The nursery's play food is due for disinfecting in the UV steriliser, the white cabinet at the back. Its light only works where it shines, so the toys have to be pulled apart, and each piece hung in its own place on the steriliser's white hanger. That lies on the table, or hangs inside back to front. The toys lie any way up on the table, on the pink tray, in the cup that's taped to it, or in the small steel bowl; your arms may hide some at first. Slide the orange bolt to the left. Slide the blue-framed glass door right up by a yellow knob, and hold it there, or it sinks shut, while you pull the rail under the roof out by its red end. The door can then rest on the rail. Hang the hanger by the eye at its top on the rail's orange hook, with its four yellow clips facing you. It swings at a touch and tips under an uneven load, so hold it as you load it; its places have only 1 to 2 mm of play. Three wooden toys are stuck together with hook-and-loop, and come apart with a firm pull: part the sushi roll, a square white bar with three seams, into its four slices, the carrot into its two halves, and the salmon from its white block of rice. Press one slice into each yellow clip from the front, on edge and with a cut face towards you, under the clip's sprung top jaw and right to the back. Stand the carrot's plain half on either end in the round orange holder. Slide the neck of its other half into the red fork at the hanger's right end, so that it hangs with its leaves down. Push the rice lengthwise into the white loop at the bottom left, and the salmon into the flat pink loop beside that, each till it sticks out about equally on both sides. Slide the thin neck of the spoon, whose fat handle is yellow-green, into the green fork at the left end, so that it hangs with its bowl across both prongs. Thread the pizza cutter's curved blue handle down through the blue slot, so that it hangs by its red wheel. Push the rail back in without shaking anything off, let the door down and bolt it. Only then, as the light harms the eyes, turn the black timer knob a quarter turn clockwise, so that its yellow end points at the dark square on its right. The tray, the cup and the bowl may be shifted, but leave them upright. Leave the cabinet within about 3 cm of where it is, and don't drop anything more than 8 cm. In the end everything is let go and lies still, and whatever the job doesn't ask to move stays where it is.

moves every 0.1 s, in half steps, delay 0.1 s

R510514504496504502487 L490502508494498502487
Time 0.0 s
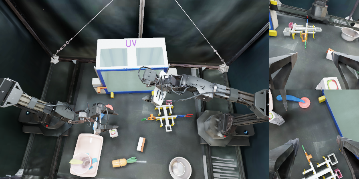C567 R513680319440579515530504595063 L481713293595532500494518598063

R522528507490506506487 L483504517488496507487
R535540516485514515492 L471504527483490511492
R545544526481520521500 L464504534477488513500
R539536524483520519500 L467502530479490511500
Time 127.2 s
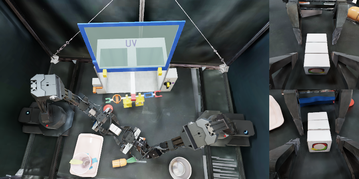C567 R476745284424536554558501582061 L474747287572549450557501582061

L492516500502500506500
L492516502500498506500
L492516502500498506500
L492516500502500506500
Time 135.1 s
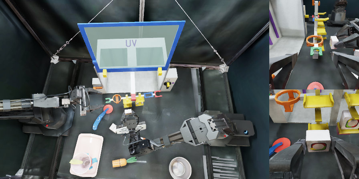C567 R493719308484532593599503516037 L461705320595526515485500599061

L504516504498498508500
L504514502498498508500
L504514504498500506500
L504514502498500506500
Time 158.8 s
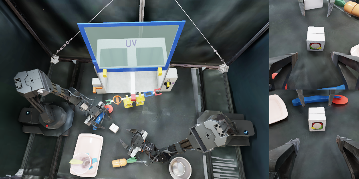C567 R483742281421533552556502583061 L464744296571552452554503584061

R465506518 L506500490
R467504516502500502500 L513504487
R467502514 L517510485
R467502514 L519512483
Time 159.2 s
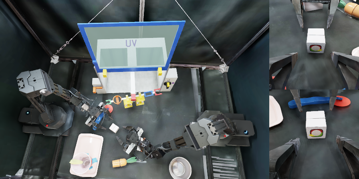C567 R478745284422533552556502583061 L465745294571551452555503584061

R475500513 L515508485
R479496511 L513506487
R480496509 L515506489
R478496507500500500500 L515506489
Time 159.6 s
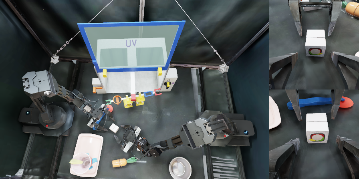C567 R476746286422533553556502583061 L468747293571551452555503584061

R478496507 L515506489
R478494509 L513506487
R484492505 L511504487
R488494505 L510502492
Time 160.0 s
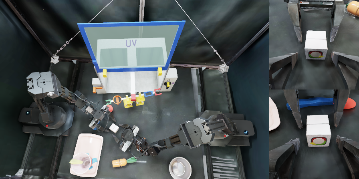C567 R474747287422534553556501583061 L470748291571551452555503584061

R488490501 L506502494
R490490500 L506498496
R490490500 L504498496
R490490500 L502498496
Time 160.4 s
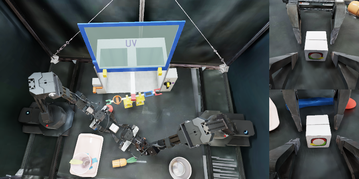C567 R473747287422534553556501583061 L470749291571551452555503584061

R492490500 L502498494
R492488500 L504498494
R492488500 L502498494
R492490500 L502498494
R492488502 L502498496
R494490500 L502496496
R494490500 L502498496
R494490498 L502498496
R492490498 L502498496
R494490500 L502498494
R494490500 L500498494
R494490500 L502498496
R494490500 L502498496
R494492500 L502498496
R494490498 L502498496
R496494498 L502498496
R496494498 L502498496
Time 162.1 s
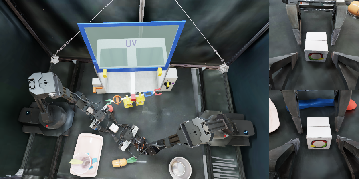C567 R473746287422533553556501583061 L470749291571551452555503584061

R496492498 L502498496
R496492496 L502498496
R498496498 L502498496
R498496500 L502498494
R498494498500500502460 L502498496502504498460
R498494498500500502460 L500498496502504498460
R498496500500500502460 L502498496502504498460
R496494498500500502464 L504498498502502498464
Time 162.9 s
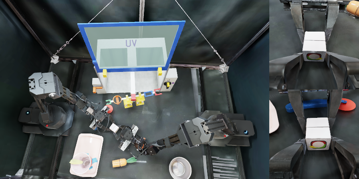C567 R473746288422533553557501582036 L470749290571551451556503583036

R498496498502500502464 L504498498502502498464
R496494496500500502464 L504496500502502498464
R496494498 L504498498
R498494500 L504496500
R500494496 L504496500
R504494494 L504498500
R511494487
R519492483 L502498498
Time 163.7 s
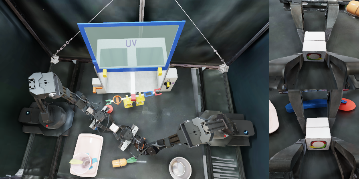C567 R473746288422533554557501582036 L470748290571551451556502583036

R527488477
R529480471
R529456473500500500490 L496502496
R525430485500504502490 L498502496
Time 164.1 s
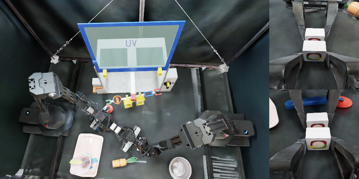C567 R477745285423534554557500582036 L471748291571551451556502583036

R532416502498514504490
R543416514498522504490
R545428514498524502490
R549430514498528502490 L498500496
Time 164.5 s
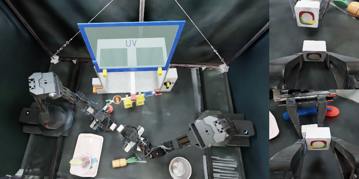C567 R482733288429533562566501575036 L471748291571551451556502583036

R553430517498532502490
R549438516500528502490
R547436518498530502490 L498498498502500498521
R549432520498536502490 L498498498502500498521
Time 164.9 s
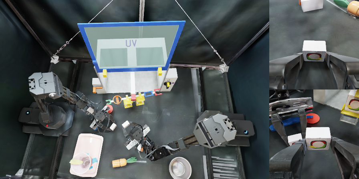C567 R491724292442533574579500562036 L471748291571551451556501583037

R535442512498528504490 L500496498500500498518
R533442512498530506490 L498496500
R539440518498536504490 L496496500
R545434526498542504490 L482486509
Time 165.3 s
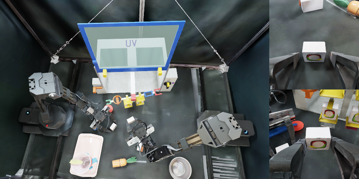C567 R498715297459533585590500544036 L471748291571551451556501583055

R545436530498544504490 L469476520
R544442534500544504490 L462454534498492498500
R546450540500544504490 L460442540498486494500
R532464531498530504490 L473456529500488496500
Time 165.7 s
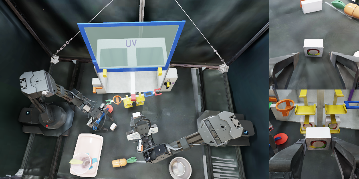C567 R506707302482532593598501519036 L465742295573550453554501584055

R519474525498520502490 L479450527500482492507
R513478525500516502490 L481440527498476490507
R511482523500514502490 L483440529498474490500
R505484522500508504490 L484438535497470488500
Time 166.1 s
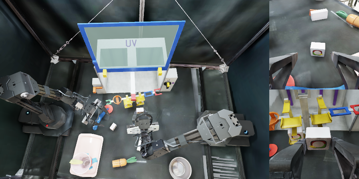C567 R509704307493532594600501508036 L462732299580545462544498590061

R501488514 L482432537497466486500
R498490508 L486446533497472488500
R498490504 L486446535497470488500
R498488504 L486442543495466486500
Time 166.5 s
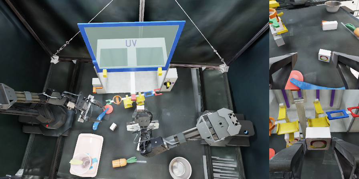C567 R509704309494533594600501506036 L459722304589538475528497596061

R500490502 L490456537498472490500
R500488502 L498458540498472490500
R500490502 L504460542496472490500
R498490502 L506460542496472490500
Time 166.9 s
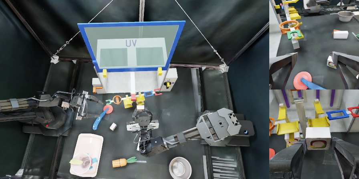C567 R509704309494532594600501506036 L458713311594531491511496599061

R500494502 L507472528496482494500
R502496500 L511478521496488494500
R500496502 L517478523498488494500
R500496502 L519474525498488494500
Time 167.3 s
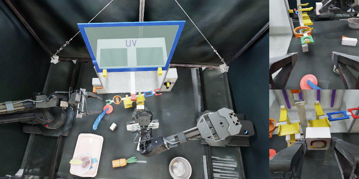C567 R509703309493532594600502506036 L459710315596528500501498600061

L519476521498492496500
L517480519500492496500
L517480517500492496500
L517482517498492496500
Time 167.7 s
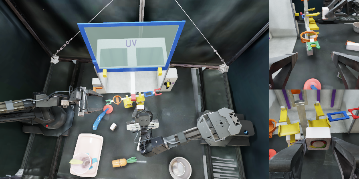C567 R509703309493532594600502506036 L460707317596527504496498600061

L513484513
L513488511
L513488511
L511490512
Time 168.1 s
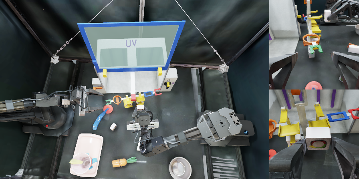C567 R509703309493532594600502507036 L461706318597526505495498600061

L508492510
L508494508
L508492508
L508492506
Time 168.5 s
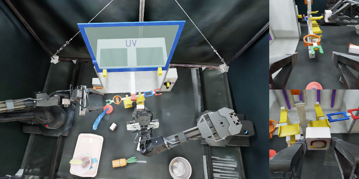C567 R509703309493532594600502507036 L462706318596526505495499600061

L508492506
L508490506
L508492506
L508492506
L508492506
L508492506
L508492506
L508492506
L506492508
L508492506
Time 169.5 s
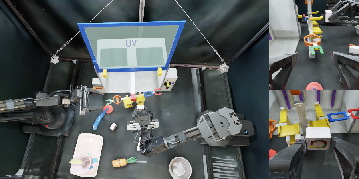C567 R509703309493532594600502507036 L462706318596526505495498600061

L508492506
L508492508
L508492508
L508492506
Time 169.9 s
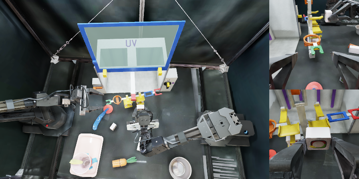C567 R509703309493532594600502507036 L462706318596526505495499600061

L508492506
L508492506
L508492506
L506492506
L506492506
L508490506
L508494506
L508492508
L506494506
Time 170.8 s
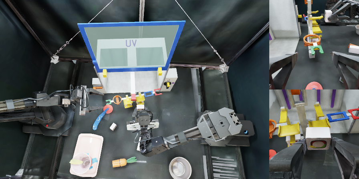C567 R509703309493532594600502507036 L462706319596526505495499600061

L508492506
L506492506
L506494506
L508492506
L508492508500498498500
L508492510
L510494510
L511496512500498498500
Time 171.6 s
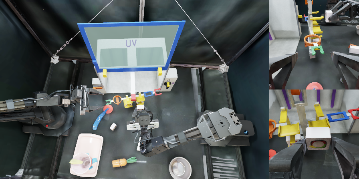C567 R509703309493532594600502507036 L462706319597526506495498600061

L513498513
L517498515
L531502515500496498500
L545504514
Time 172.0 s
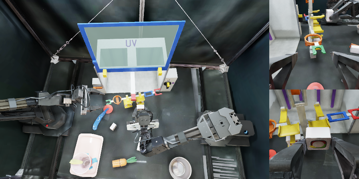C567 R509703309493532594600502507036 L463707321596526507493497600061

L560506507
L566508507
L563506509
L556504507
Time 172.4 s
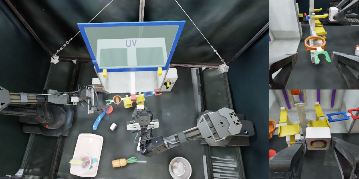C567 R509703309493532594600502507036 L473711321596526507493498600061

L546500508
L540498506
L536496506
L534496504
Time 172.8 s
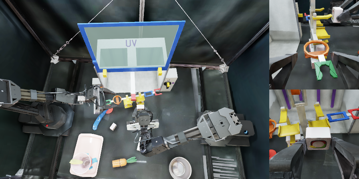C567 R509703309493532594600502507036 L479712322596526508493498600061

L526494505
L520494507
L517492513
L513492515
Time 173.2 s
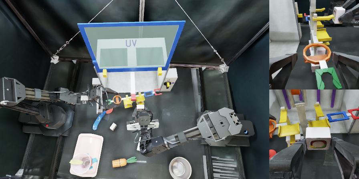C567 R509703309493532594600502507036 L481712322596526507493498600061

L509490522
L507490522
L507490520
L507492516
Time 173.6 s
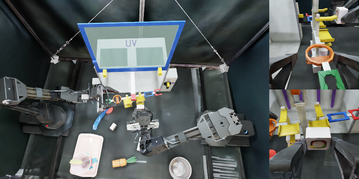C567 R509703309493532594600502507036 L482712325596526507494498600061

L507492514
L506492510
L508490508
L508490508
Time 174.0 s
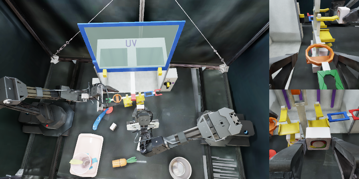C567 R509703309493532594600502507036 L481712325596526507494498600061

L508490508500498496460
L506492508500498498460
L506492506500498498460
L506492506500498498460
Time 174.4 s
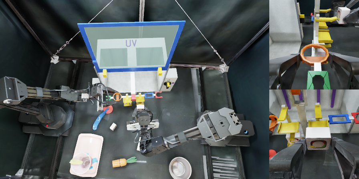C567 R509703309493532594600502507036 L482712325596526507493498600045

L506492506500500498460
L506492506500500498460
L506492508
L506492506
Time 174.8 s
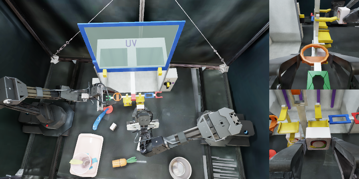C567 R509703309493532594600502507036 L482712325596526507494498600045

L508492506
L508492506
L506492506
L506492506
L506492506
L506492506
L506492506
L508490506
L506492506
L506492506
L508492506
L508492506
L506492506
L508490506
L506492506
L508492506
L506492506
L508492506
L506492506
L506492506
L508492506
L506492506
L508490506
L508490506
L506492508
R502500502 L506492506
R502502502502498500490 L506492506
R504504506504494500490 L506492506
R506508510506492500490 L506492506
R507508512504492500490 L506492506
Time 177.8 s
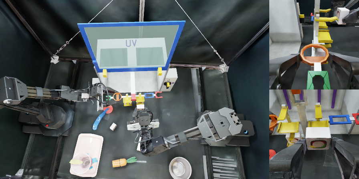C567 R509704310491530595600501509036 L482712325596526506494498600045

R507506516504492500490 L506492506
R505504518 L506492506
R501502520 L506492508
R503502518502502500490 L508490506
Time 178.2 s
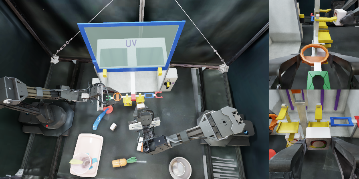C567 R509704312487529595599501513036 L482712325596526506494498600045

R503500514 L506492506
R502502510 L506492506
R502502506 L508490508
R502502504 L506492506
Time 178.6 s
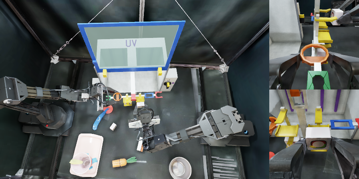C567 R509704313488528595599501513036 L482712325596526506494498600045

R504504504 L506492506
R502502504 L506492506
R502502504 L506492506
R504504504 L506492506
R504504504 L506492506
R502502504 L506492506
R502502504 L506492506
R502502502 L506492506
R504504504 L506492506
R502502504 L506492506
R502502504 L506492506
R502502502 L506492506
R502502502 L506492506
R502504502 L508492508
R502502502 L506492506
R502502502 L506492508
L506492506
L506492506
L506492506
L506492506
L506492506
L506492506
L506492506
L508490506
R502502500 L506492506
R502504500498502498490 L506492506
R502504500 L506492506
R504506500 L506492506
L506492506
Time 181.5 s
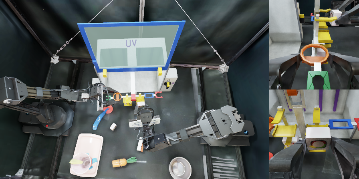C567 R510705314489529595599501512036 L482712325596526506494498600045

L506492506
L506492506
R500500500 L506494506
R498500504 L506494506
R498498508 L506492506
R497498514 L506494506
R497498516 L506492504
R497494522502502500490 L506492502
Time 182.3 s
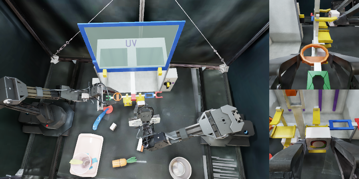C567 R510705316489530595599501511036 L482712326596526506494498600045

R499496522 L506494500500500498490
R501496524502504500490 L508492496502504498490
R501496526 L508492494502506498490
R502498532 L508494492502506498490
